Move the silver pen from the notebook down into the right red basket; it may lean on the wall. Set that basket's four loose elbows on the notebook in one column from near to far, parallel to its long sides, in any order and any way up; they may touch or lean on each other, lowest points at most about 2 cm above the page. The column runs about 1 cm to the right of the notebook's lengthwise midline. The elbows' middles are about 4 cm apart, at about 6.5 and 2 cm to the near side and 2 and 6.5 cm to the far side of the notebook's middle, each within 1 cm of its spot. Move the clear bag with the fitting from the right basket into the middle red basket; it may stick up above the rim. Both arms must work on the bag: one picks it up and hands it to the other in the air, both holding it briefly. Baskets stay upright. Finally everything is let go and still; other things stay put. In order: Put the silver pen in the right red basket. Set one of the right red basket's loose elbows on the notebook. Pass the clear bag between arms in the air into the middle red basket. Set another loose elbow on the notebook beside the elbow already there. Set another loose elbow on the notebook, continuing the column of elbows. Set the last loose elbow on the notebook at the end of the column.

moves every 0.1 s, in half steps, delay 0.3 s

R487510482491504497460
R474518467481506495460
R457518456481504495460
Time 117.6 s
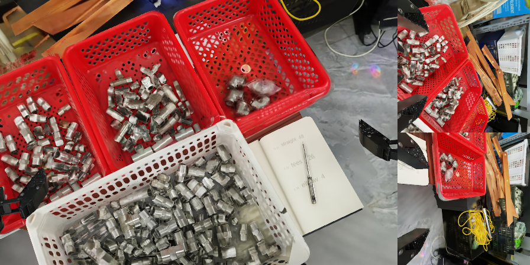C570 R584658318469558575593501538082e599645198 L421655294514556582599500484083e444648178

R473506475487502495468
R471514470488500498484e567466504
R486510480483506494493e612448544
R498508478481510493500e610444543
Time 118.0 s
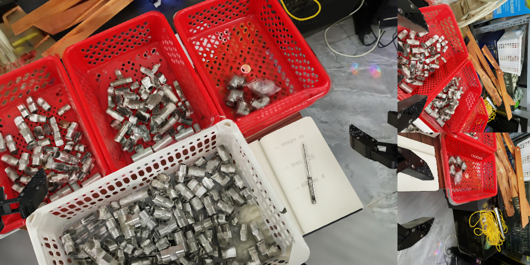C570 R581662312474567570594502533049e599645201 L421655294514556582599500484083e444648178

R486508457472512490500e614436560
R474508437464516489500e634412565
R481506437466516489500e624410557
R478520417454520487500e622396567
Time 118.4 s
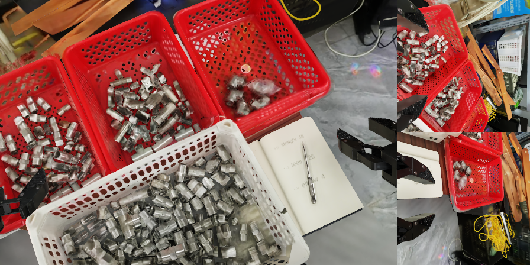C570 R575665310474571566594503535034e607642203 L421655294514556582599500484083e444648178

R478536404445522486500e612392578
R489540415450518486500e584410566
R491552426455514483500e558426568
R482544457470508489500
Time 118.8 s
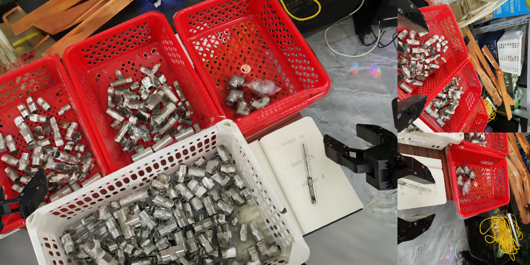C570 R567665305479578559595503530034e623631211 L421655294514556582599500484083e444648178

R474534467479506494500
R482528480482504496500e512472547
R486524486486502497500e515464546
R496520492491502495500
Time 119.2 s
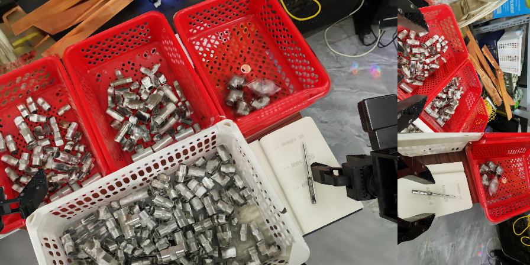C570 R565672293490592538598502521034e633619223 L421655294514556582599500484083e444648178

R492518488491502497500
R491514495492502499500e504484525
R493512497494502500500e509472527
R500512496495502496500
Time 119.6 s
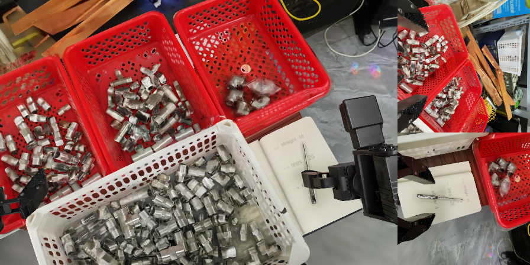C570 R562677289494596528598500518034e635615231 L421655294514556582599500484083e444648178

R495512492494502498500
R494512493494502500500e501488520
R496508499e504482517
R504502501
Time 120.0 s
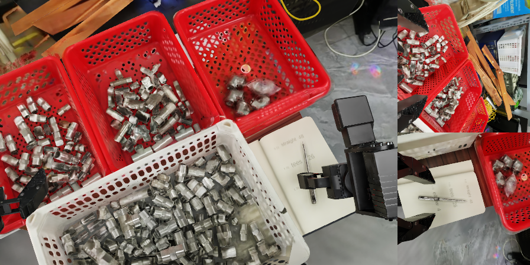C570 R561680288496597524599500516034e635613235 L421655294514556582599500484083e444648178

hold
hold
hold
hold
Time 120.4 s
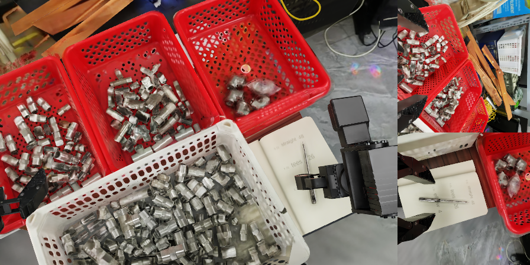C570 R560681288496597522599500516034e635612237 L421655294514556582599500484083e444648178

R502512505500506500500
R502526511500512500500
R501536509498512499500
R502534507498510499500e497500507
R502530507500508500500e502492511
R504516506
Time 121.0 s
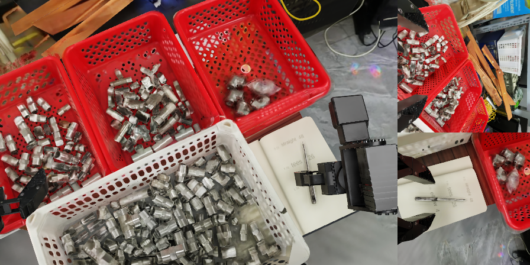C570 R561683290497597523599500511034e634613237 L421655294514556582599500484083e444648178

R502514501
R500514504
R499514504
R497514503e500494511
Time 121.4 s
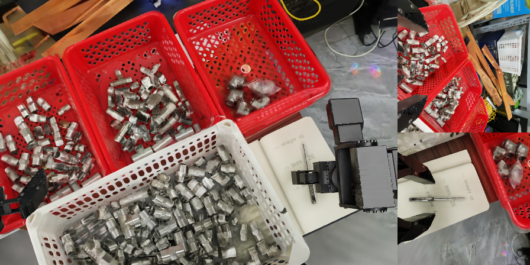C570 R561689291498597523600500506034e634614238 L421655294514556582599500484083e444648178

R499514504e502490511
R503512503
R501512503
R501506503
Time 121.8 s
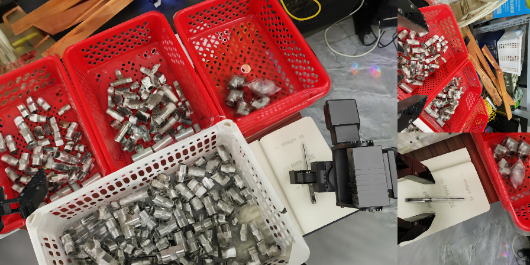C570 R560692292498597523600501506034e633614239 L421655294514556582599500484083e444648178

hold
hold
hold
R498500499500500500466
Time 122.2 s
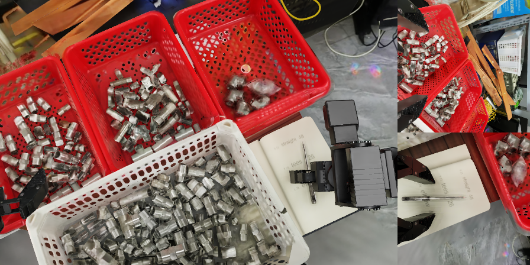C570 R561693292499597523600500506034e633613239 L421655294514556582599500484083e444648178

R498500499500500500466
R498500499500500500475
R500500500500500500492
R500500500500500500492
R500500500500500500492
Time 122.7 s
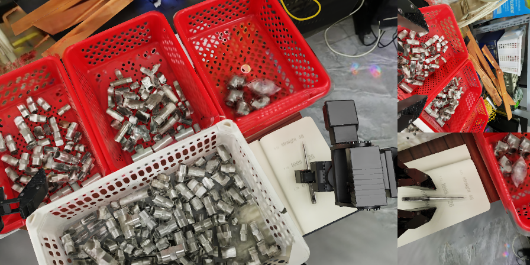C570 R561693292498597523600500506008e633613240 L421655294514556582599500484083e444648178

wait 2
R499472502
R499444504
R494420521
R489410530
R484408543
R480412552e487478553
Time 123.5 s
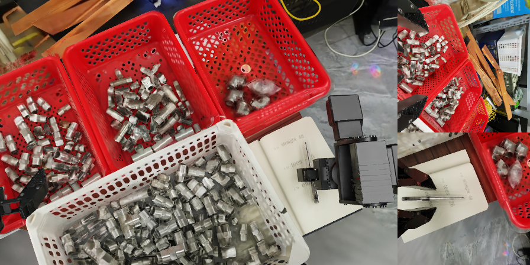C570 R561688292498598521600500506008e634612240 L421655294514556582599500484083e444648178

R489450536e494478538
R502484518
hold
hold
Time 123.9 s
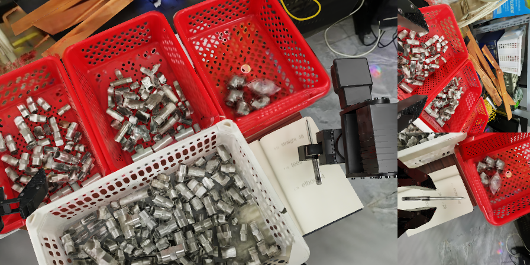C570 R557671298498598521600501506008e632609248 L421655294514556582599500484083e444648178

hold
R490500528500498500492
R475500555502494501492
R480498542
R484498543503498499492e482488538
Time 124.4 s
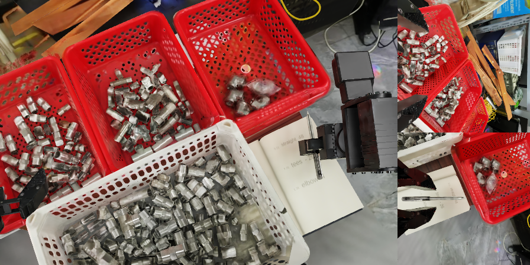C570 R557669301498597523600500506008e632608250 L421655294514556582599500484083e444648178

R475500557503494499492e473488550
R469498565504492501492
R471500566502494501492
R471500566503494499492
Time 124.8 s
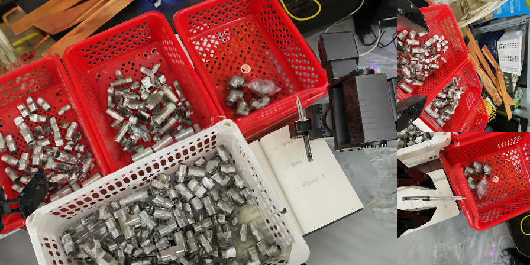C570 R553669309498597523600500509008e627609256 L421655294514556582599500484083e444648178

R471500566504494500492e465480549
R473502567504494501492e467470548
R476502570503494499492
R472504564503494499492
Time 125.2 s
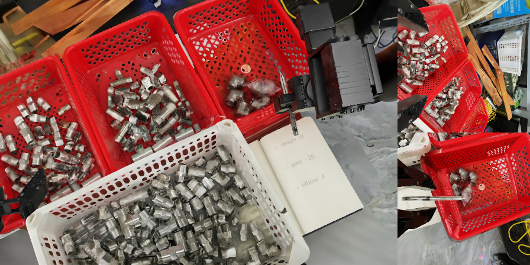C570 R546669324495597525599501515008e617610267 L421655294514556582599500484083e444648178

R473510562502494501492
R474518563502494501492e454480536
R476520564502494501492e453478536
R480526561503494499492
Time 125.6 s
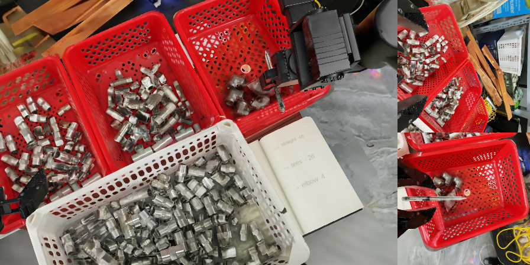C570 R540670337494596527598500520008e608607276 L421655294514556582599500484083e444648178

R479534556503494499492
R479538552502494501492
R479540550502494501492
R482542549503494499492
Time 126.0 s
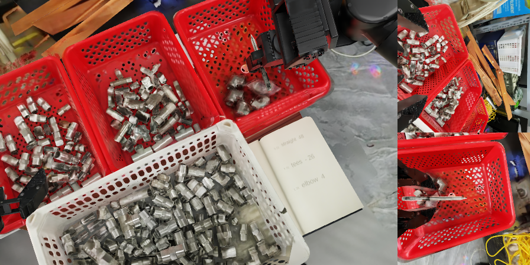C570 R534675350492595529597500525008e598604283 L421655294514556582599500484083e444648178

R484540543500494500492
R490526526
R497524518
R496530516
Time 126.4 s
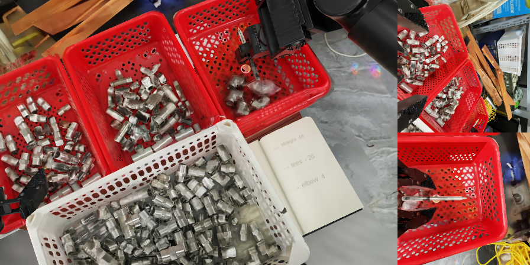C570 R529683361490595531595501531009e587603287 L421655294514556582599500484083e444648178

R495528513501500498492
R498522512
R497518509
R497514507
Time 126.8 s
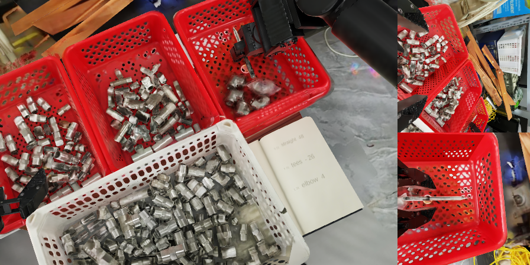C570 R528689365490595530595500531009e580602289 L421655294514556582599500484083e444648178

R498512506500498500492
R496510505
R498510506
R497510507
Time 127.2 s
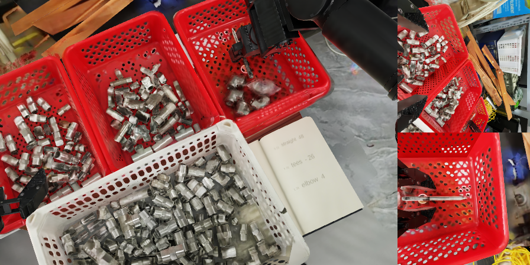C570 R528692367490595530595500532009e576602289 L421655294514556582599500484083e444648178

R498508506
R497504501
hold
hold
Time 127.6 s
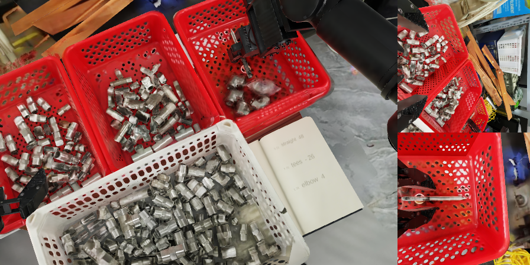C570 R527694368490595530595500532009e573602289 L421655294514556582599500484083e444648178

hold
R498500499502500501516
R498500499502500501516
R501502498499500502513
R502502501499500502506
hold
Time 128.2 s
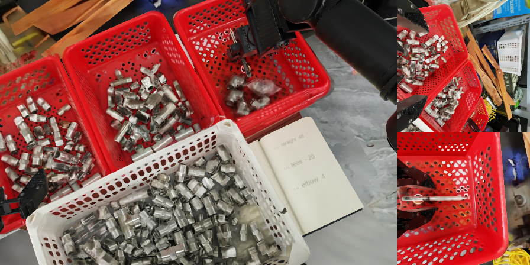C570 R527694368490594531595499532010e573602289 L421655294514556582599500484083e444648178

hold
hold
hold
R507472488498502499500
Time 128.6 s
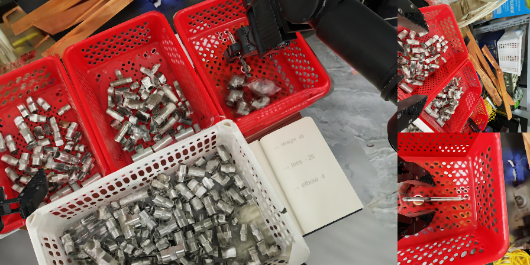C570 R527695368489594531595501532023e574602289 L421655294514556582599500484083e444648178

R509446476
R507454470496516500500
R503480463489530502500
R508498445486534503500
R519498437487536501500
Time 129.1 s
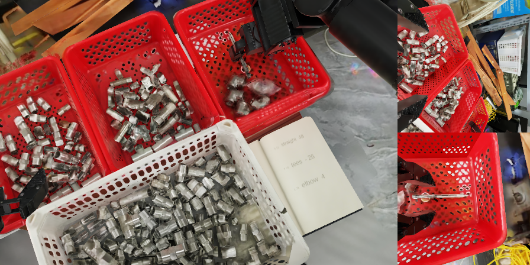C570 R529688365492595530596500528023e579602289 L421655294514556582599500484083e444648178

R512500445487536501500
R501500462487534501500
R501500468487534501500
R506500468487536501500
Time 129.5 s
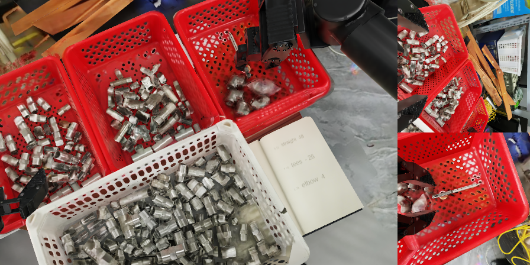C570 R533686356498597523600501505023e586608285 L421655294514556582599500484083e444648178

R505500463487536501500
R507500464487536501500
R505502463489532502500
R506502468491528501500e530484499
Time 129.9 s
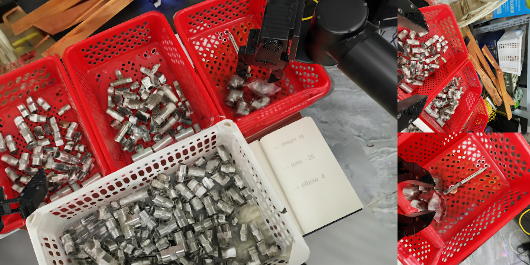C570 R534686349502599514598501478023e588614281 L421655294514556582599500484083e444648178

R510500474492522499500
R502496488496508499500
R500498487498506499500
R503498486496510500500e515480506
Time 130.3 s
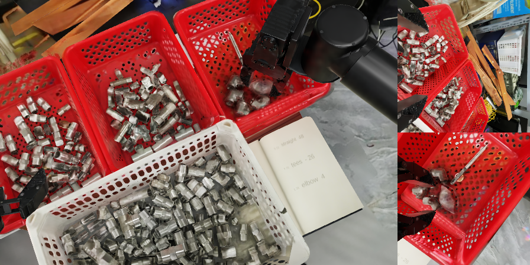C570 R536686341504600503588498453023e593615279 L421655294514556582599500484083e444648178

R504498484496512500500e514478507
R505496491498510499500
R500500487496508500500
R501500485496510500500
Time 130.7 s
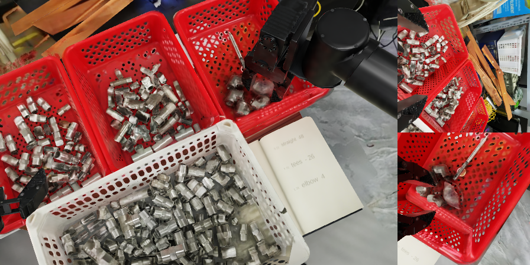C570 R537686338504600500584497446023e596613280 L421655294514556582599500484083e444648178

R500500487496508499500e510476508
R498500493e507474509
R503496503
hold
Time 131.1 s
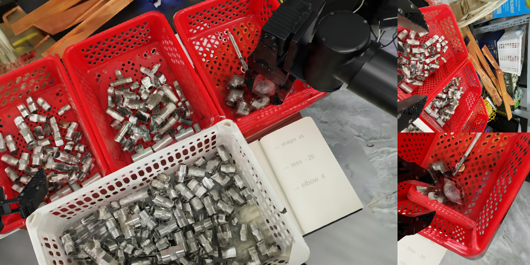C570 R537686336504600497580495440023e597612280 L421655294514556582599500484083e444648178

hold
R497516501495506507505
R497530503493510512505
R499526502493508508500
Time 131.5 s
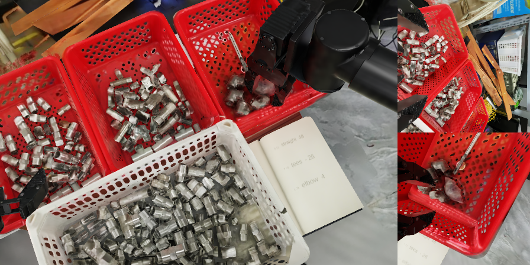C570 R538686336505600497579494439023e598609281 L421655294514556582599500484083e444648178

R496520499497502503500e496492505
R494518498e497490507
R503518499
R504516500
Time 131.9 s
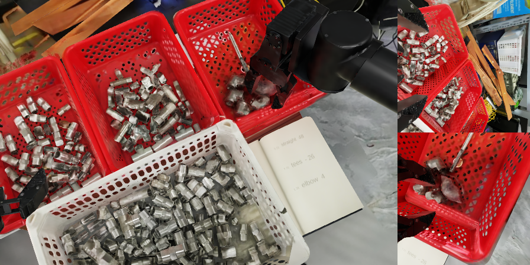C570 R537691336499600493577497436027e597610280 L421655294514556582599500484083e444648178

R498514499
R495514496
R496516494
R497514497
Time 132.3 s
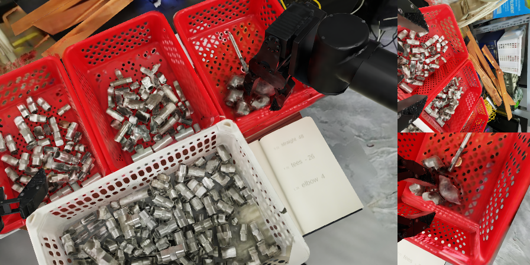C570 R537694337499600493576497436027e597609281 L421655294514556582599500484083e444648178

R497510497
R497504497
R497502497e499492504
Re499492504
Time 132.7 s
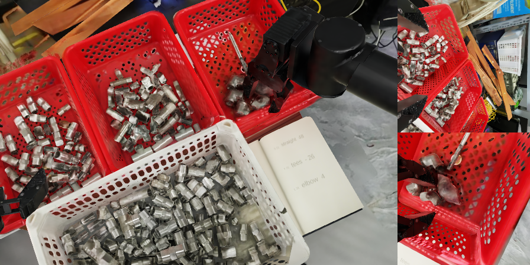C570 R537696336499600493576497436027e596610281 L421655294514556582599500484083e444648178

hold
hold
hold
hold
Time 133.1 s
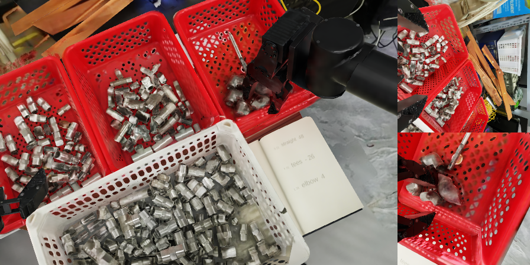C570 R537697336499600493577497436027e596609281 L421655294514556582599500484083e444648178

R500500500499502502472
R500500500499502502472
R500500500500500500479
R500500500498500499479
R500500500498500499479
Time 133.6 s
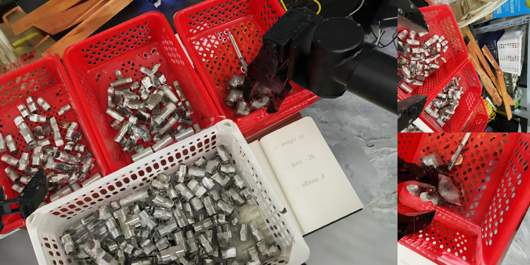C570 R537696336498600493576497436021e596609281 L421655294514556582599500484083e444648178

hold
hold
R497470501
R499438504
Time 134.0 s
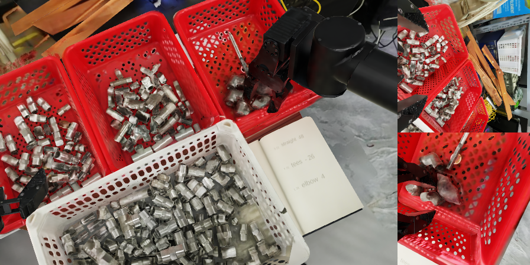C570 R537697336498600492576496435021e596609282 L421655294514556582599500484083e444648178

R501408503504488501490
R506396496504478501490
R518406468501474503490
R529418445501472503490
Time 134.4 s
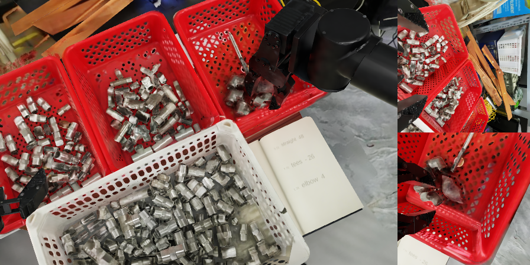C570 R537689336499600492577495437021e598606282 L421655294514556582599500484083e444648178

R522458459500484500490
R500486489
hold
hold
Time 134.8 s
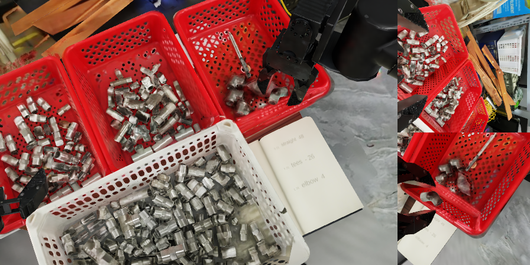C570 R542672329500600492586496450021e607600280 L421655294514556582599500484083e444648178

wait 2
R514498475500494500490
R528498448500488500490
R535502434500484500490
R530502432500482500490
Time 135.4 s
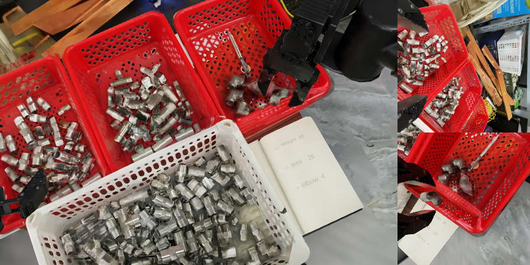C570 R542670327500600492588497452021e610599279 L421655294514556582599500484083e444648178

R527502440500484500490e542478473
R527502440500484500490e541474470
R532500437500484500490
R529502440500486500490
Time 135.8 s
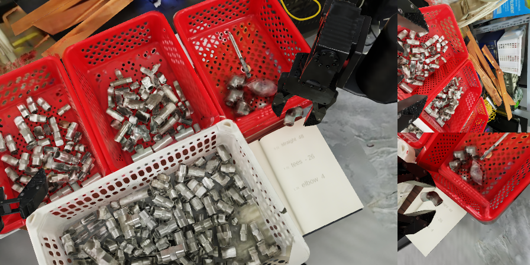C570 R549670315501600492592496462021e619597272 L421655294514556582599500484083e444648178

R529508440500484500490
R529512434500480500490
R529512438498484499490
R526520441497484501490
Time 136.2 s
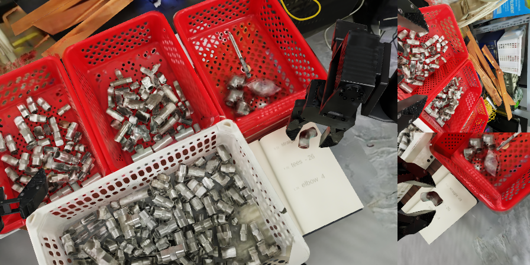C570 R555671303501600493596497472021e626593266 L421655294514556582599500484083e444648178

R528530442499484502490
R528530442498486499490
R524538447498486499490
R520546452500486500490
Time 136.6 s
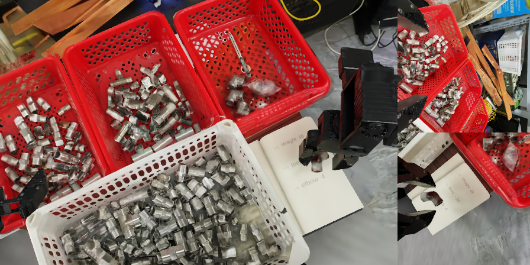C570 R561674292502600493599497484021e632591259 L421655294514556582599500484083e444648178

R521544455498488499490
R512526468496492500490
R507526481
R506530489500498500490
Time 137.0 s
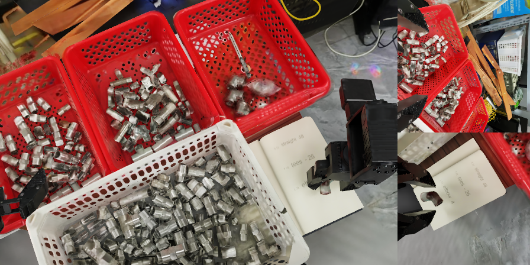C570 R565682283503600494600497494021e636591253 L421655294514556582599500484083e444648178

R505530487
R502524488
R503520491500498500490
R503518493
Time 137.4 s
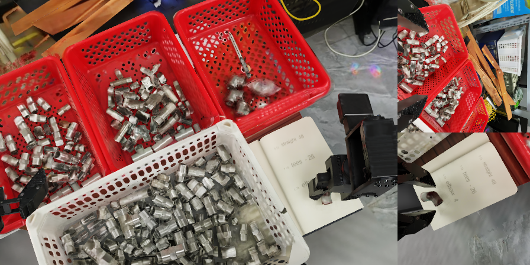C570 R567687280503600493600497497021e636592252 L421655294514556582599500484083e444648178

R501514492
R500514494e497496507
R502514494e497496507
R503512497500498500490
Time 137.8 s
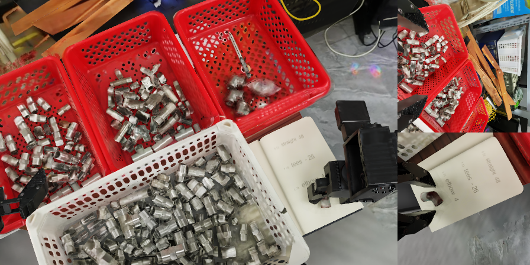C570 R568691278503600493600496498021e636593252 L421655294514556582599500484083e444648178

R501508498
hold
hold
hold
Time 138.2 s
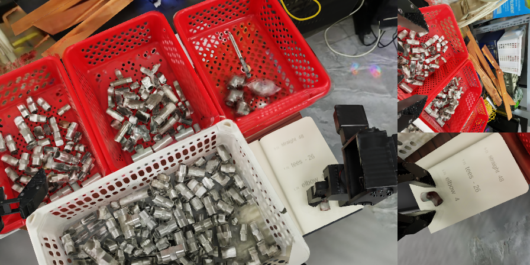C570 R568693277503600493600497498021e636593253 L421655294514556582599500484083e444648178

R501502498500500500518
R501500498500500500518
R501500498498500499515
R501500498498500499507
hold
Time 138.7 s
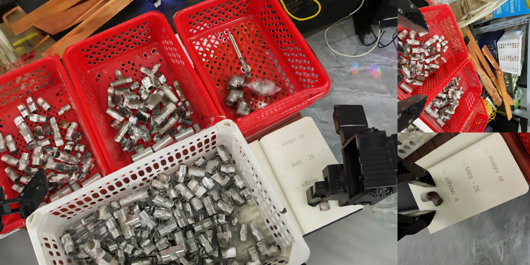C570 R568693278503600493600497498022e636593253 L421655294514556582599500484083e444648178

hold
hold
hold
R499468504500498500500
